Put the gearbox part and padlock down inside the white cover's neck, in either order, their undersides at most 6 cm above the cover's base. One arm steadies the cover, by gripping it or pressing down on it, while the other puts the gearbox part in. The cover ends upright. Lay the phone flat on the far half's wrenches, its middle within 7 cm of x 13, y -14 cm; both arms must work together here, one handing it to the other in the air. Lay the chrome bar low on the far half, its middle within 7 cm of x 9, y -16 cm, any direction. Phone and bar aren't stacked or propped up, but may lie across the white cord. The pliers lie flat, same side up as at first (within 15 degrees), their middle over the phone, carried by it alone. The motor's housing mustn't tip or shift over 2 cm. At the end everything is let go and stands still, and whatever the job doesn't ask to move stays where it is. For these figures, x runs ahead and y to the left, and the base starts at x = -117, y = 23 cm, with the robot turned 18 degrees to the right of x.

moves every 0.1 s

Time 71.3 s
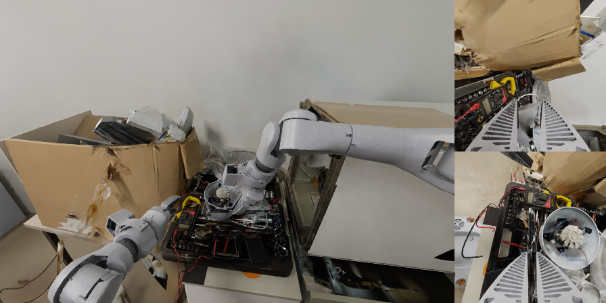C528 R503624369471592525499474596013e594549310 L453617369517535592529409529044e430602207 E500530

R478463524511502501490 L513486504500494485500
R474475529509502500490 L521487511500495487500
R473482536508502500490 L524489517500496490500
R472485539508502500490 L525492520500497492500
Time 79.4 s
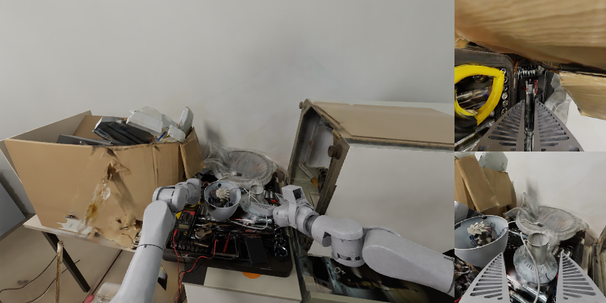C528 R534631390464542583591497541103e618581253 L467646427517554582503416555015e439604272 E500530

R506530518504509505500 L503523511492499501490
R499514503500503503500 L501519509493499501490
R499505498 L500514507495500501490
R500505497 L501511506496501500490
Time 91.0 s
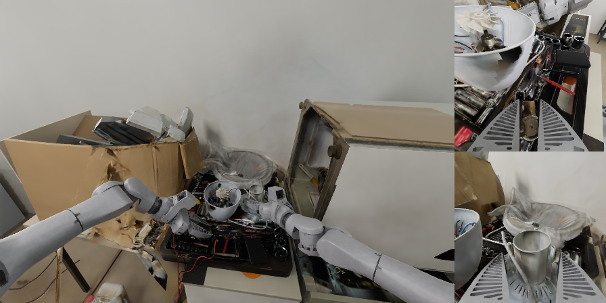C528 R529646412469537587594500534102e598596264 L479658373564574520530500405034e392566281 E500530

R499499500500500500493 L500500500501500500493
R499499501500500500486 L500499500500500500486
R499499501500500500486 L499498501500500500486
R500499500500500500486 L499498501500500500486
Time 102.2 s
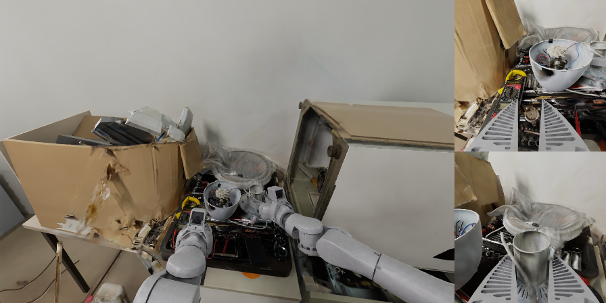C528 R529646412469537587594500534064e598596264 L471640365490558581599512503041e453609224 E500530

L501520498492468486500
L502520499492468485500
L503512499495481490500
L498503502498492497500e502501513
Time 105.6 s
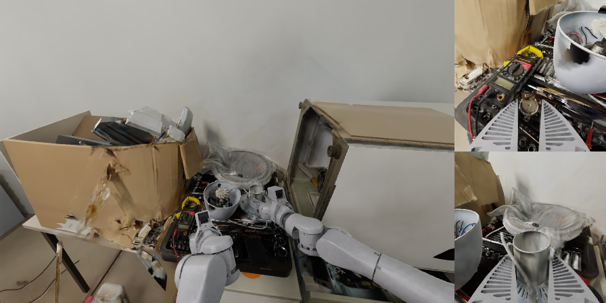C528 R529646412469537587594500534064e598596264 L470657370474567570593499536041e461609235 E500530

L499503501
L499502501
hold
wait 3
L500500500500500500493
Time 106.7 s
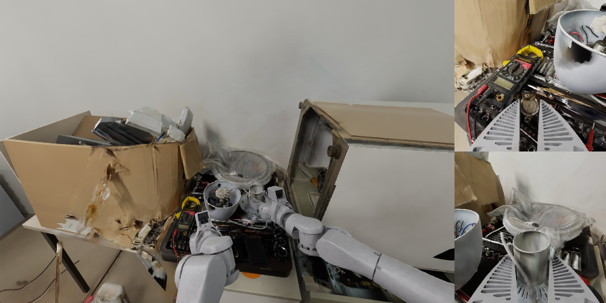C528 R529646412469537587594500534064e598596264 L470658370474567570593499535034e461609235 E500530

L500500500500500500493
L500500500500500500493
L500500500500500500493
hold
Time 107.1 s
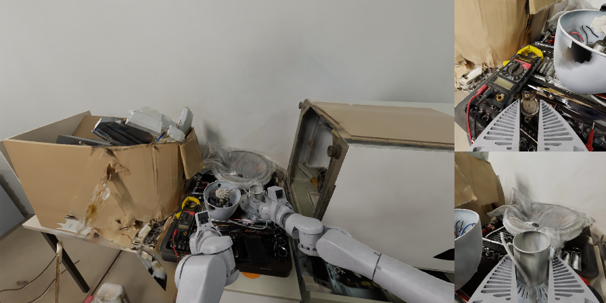C528 R529646412469537587594500534064e598596264 L470658370474567570593499535034e461609235 E500530

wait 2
L505498500
L510496501
L512484501
L509473500
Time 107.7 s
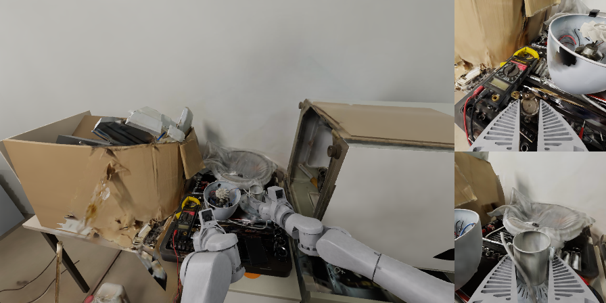C528 R529646412469537587594500534064e598596264 L474654370474567570594499535034e463609236 E500530

L507462496501503502490
L506457493503507505490
L502462492507518512490
L499471491510528518490
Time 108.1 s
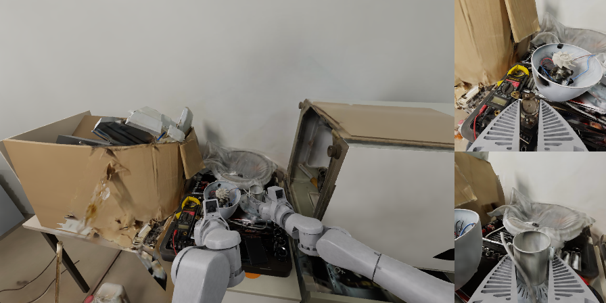C528 R529646412469537587594500534064e598596264 L478638369482559579598506518034e455609236 E500530

L497474490512532522490
L497473490512532523490
L502475492512532524490
L508475494513532524490
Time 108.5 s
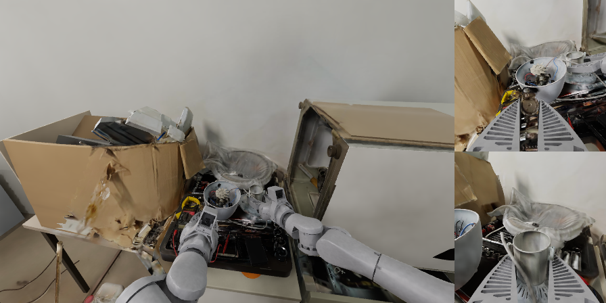C528 R529646412469537587594500534064e598596264 L480628366505543590591535478034e417604237 E500530

L511479497512529528490e426457528
L512482499512524531490e448460541
L514484501512522532490
L513483505513522533490
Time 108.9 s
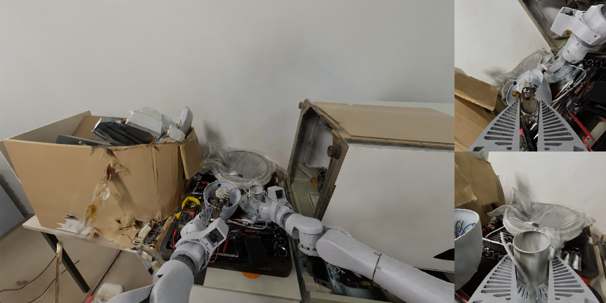C528 R529646412469537587594500534064e598596264 L488623364523535591557571458034e396588252 E500530

L514482509513521534490
L514480512514520533490
L513476517515520532490
L513475519515521532490
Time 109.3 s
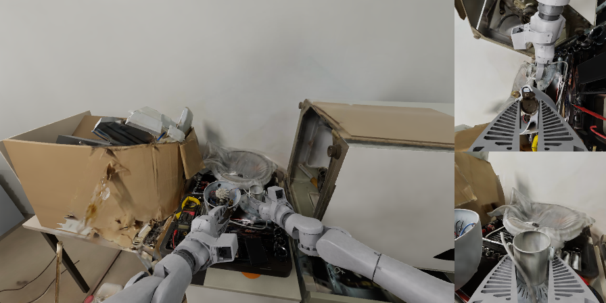C528 R529646412469537587594500534064e598596264 L497620364536534587506592461034e391573273 E500530

L513476522514520532490
L517478522514520532490e499468528
L520481522512519533490e502472525
L521491518509518534490
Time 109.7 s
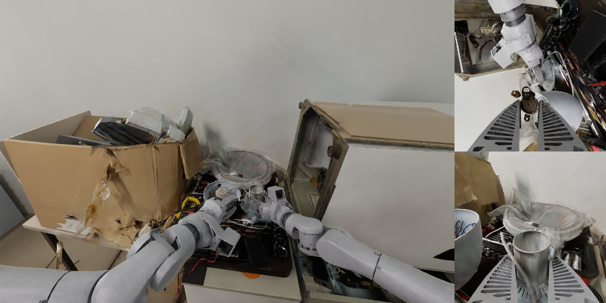C528 R529646412469537587594500534064e598596264 L503615370543540581454587481034e391560286 E500530

L522490520510519534490
L522489522510519534490
L521491524510519534490
L523491525510520534490
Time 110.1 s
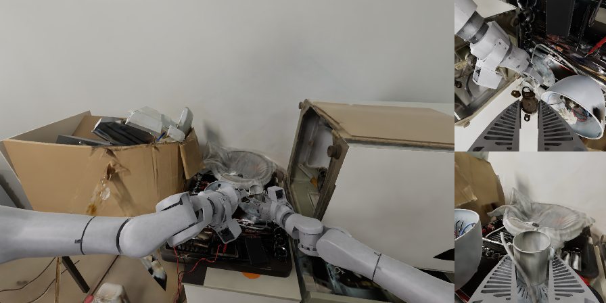C528 R529646412469537587594500534064e598596264 L511614378541552575417556507034e397548298 E500530

L523493529509520533490
L524495533508520532490
L525498538506519529490
L525501541505518527490e545470531
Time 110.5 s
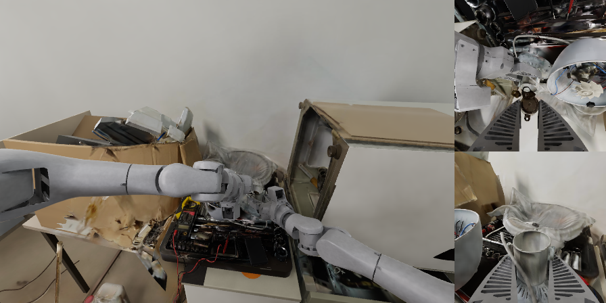C528 R529646412469537587594500534064e598596264 L519615392535562570407515533034e410534311 E500530

L525502542505518525490e550472527
L525506540504518525490
L524506542504518525490
L525504542504518525490
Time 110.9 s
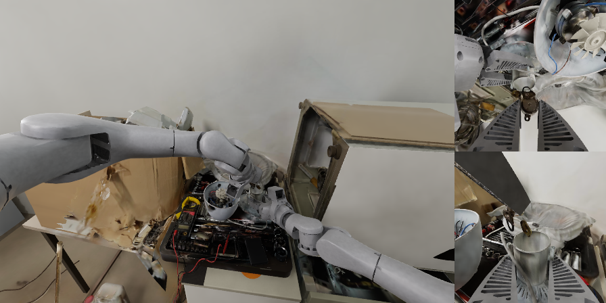C528 R529646412469537587594500534064e598596264 L526619409528570565418482555033e431524319 E500530

L517500524503511515490
L510496507501504505490
L503500499
hold
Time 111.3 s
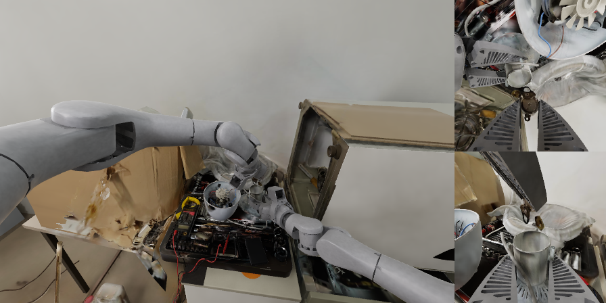C528 R529646412469537587594500534064e598596264 L529619413526572565424474559033e441520321 E500530

L501501498
L501501498
L502501499
L501501499
L501501498
L501501498
L501501498
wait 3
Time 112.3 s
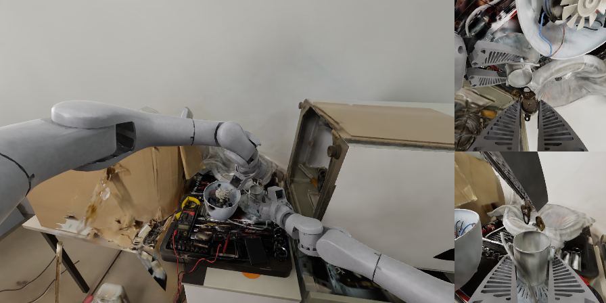C528 R529646412469537587594500534064e598596264 L530619413526572564424474560033e441520321 E500530

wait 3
L500510500
L500519501
L502521501
L503518500
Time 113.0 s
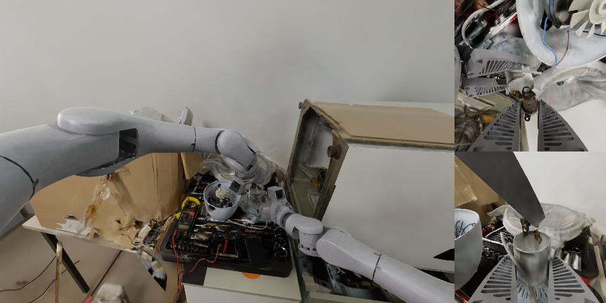C528 R529646412469537587594500534064e598596264 L529625413526572564424474560033e442523321 E500530

L502516500
L502515500
L502514500
L503514500
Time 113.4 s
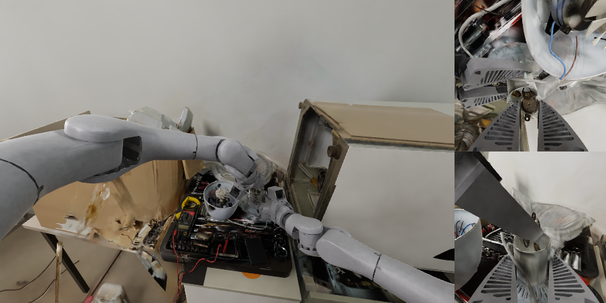C528 R529646412469537587594500534064e598596264 L529631413526572564424474560033e443526321 E500530

L502509500
L502504500
L502500501
L502500501
L502500501
L502500501
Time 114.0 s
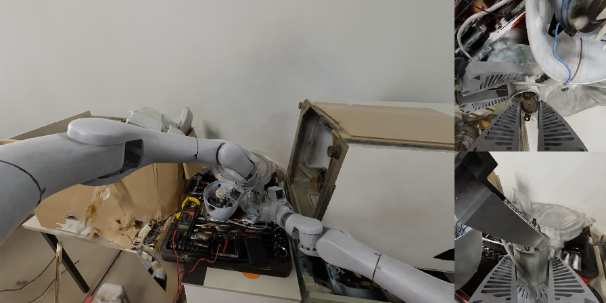C528 R529646412469537587594500534064e598596264 L530632413526572564424474560033e444528321 E500530

hold
hold
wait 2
L500500500501500500514
L500500500500500500510
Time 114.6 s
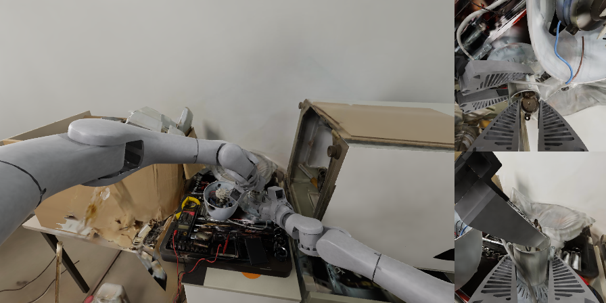C528 R529646412469537587594500534064e598596264 L530632413527572565424474560039e444528321 E500530

L499500499500500500507
hold
hold
hold
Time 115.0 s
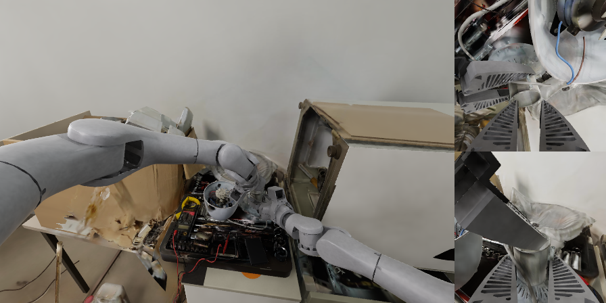C528 R529646412469537587594500534064e598596264 L530633413527572565424474560042e443528321 E500530

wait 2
L500488500
L500477500
L499471500
L497471499
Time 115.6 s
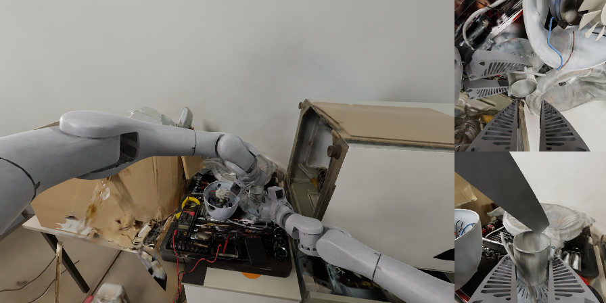C528 R529646412469537587594500534064e598596264 L530625412527572565424475560042e441523321 E500530

L494465491
L492460483
L490458479
L488458478
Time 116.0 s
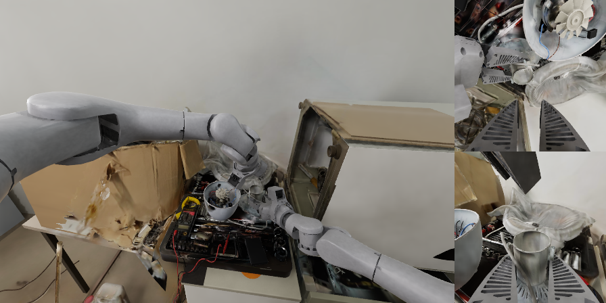C528 R529646412469537587594500534064e598596264 L528612406527572564424475560042e435516319 E500530

L492473487
L496489497
hold
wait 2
R498500497
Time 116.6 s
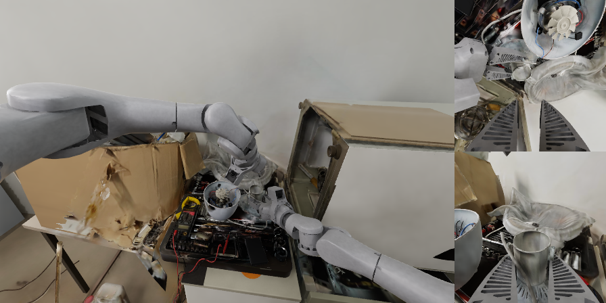C528 R529646412469537587594500534064e598596264 L526606403527571565424474560042e431513318 E500530

R495499494
R493500492
R492500491
R493501492
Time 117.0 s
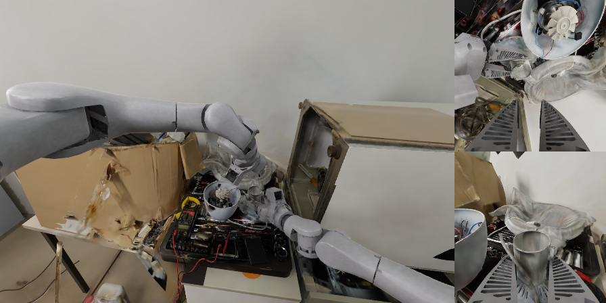C528 R527646410469537587594500533064e598597263 L526605403526572565424474560042e431513318 E500530

R494500494
R497500496
R497500497
R498500498
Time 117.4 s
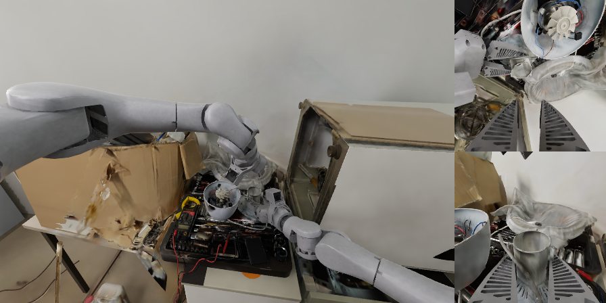C528 R526646409469537587594500533064e598597263 L526605403527572565424474560042e431513318 E500530

R498500498
R498500498
R498500498500499499514
hold
hold
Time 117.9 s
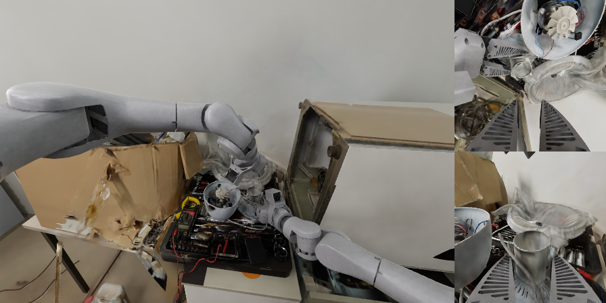C528 R526646408469538587594500534075e598597263 L526605403527572565424474560042e431513318 E500530

R500500500500500500492
R500500500500500500491
R500499500500500500494
R500499500
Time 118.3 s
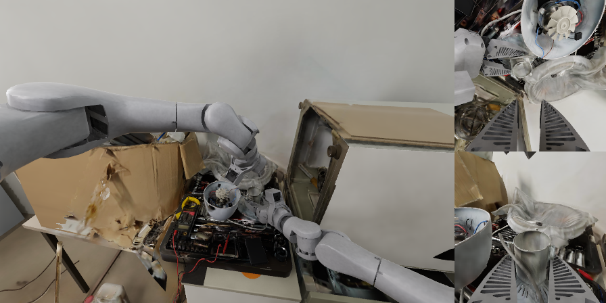C528 R526646408469538587594500534066e598597263 L526605403527572565424474560042e431513318 E500530

hold
hold
R500500501500500500527
R500500501500500500527
R500500501500500500516
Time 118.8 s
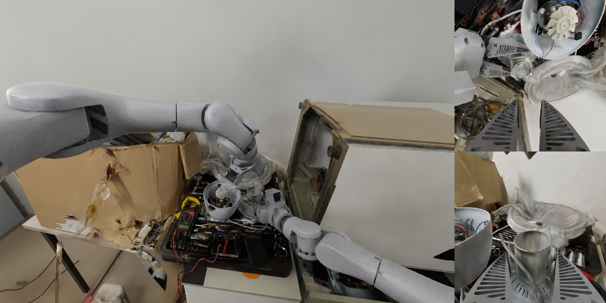C528 R526646408469538587594500534090e599597263 L526605403527572565424474560042e431513318 E500530

hold
hold
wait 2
R504495488
R509490475
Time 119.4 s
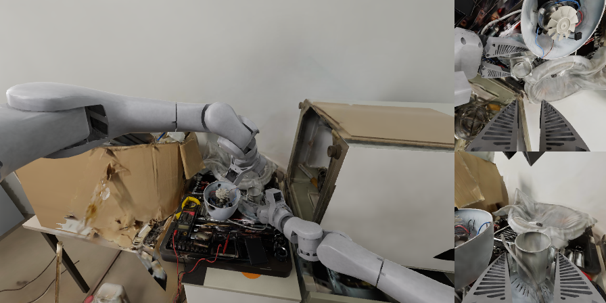C528 R527644406469537587594499534091e601596261 L526605403527572565424474560042e431513318 E500530

R513488467
R514488466
R514483463
R514478461e527480470
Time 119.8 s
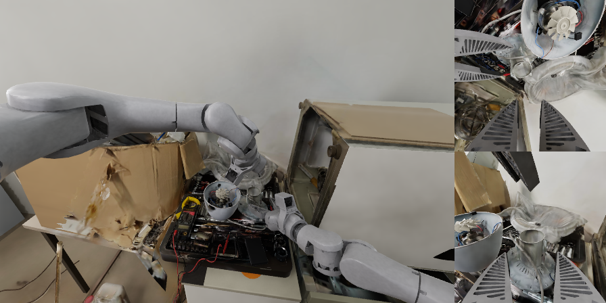C528 R532637393469537587594499534091e611589252 L526605403527572565424474560042e431513318 E500530

R515473458e530473470
R514474453
R509485469
R503497486
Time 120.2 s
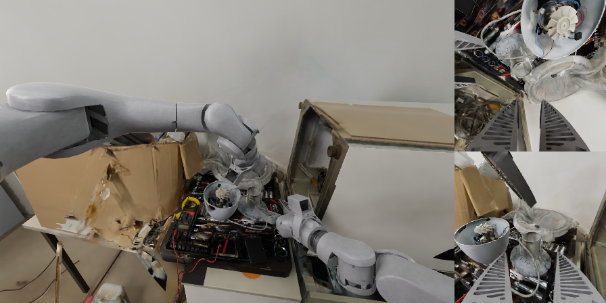C528 R536629380469538587594499534091e620580244 L526605403527572565424474560042e431513318 E500530

R501500497
R500497499
R500497500
R500497500
R500497500
R500497500
R500497500
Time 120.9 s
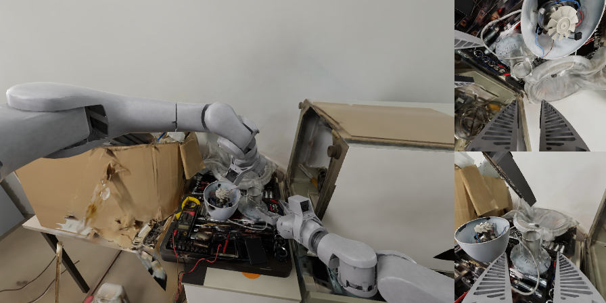C528 R536629380469538587594499534091e621580244 L526605403527572565424474560042e431513318 E500530

hold
hold
hold
hold
